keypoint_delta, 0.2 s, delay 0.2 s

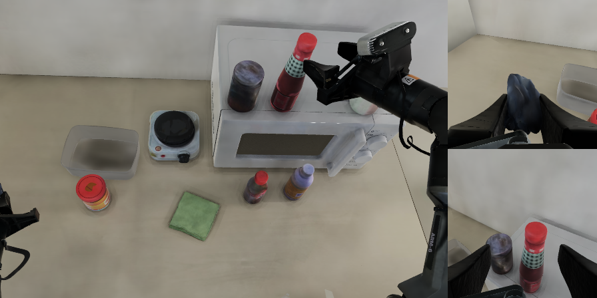R 213 409 407, -52 36 77, 83 -1 56, 72. L -386 691 240, -29 42 86, 95 1 32, 28. Camera 881, 9 87 48, 100 -10 0

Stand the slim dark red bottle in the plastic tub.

R516508499505491511500493501 L500500500473500491527500509
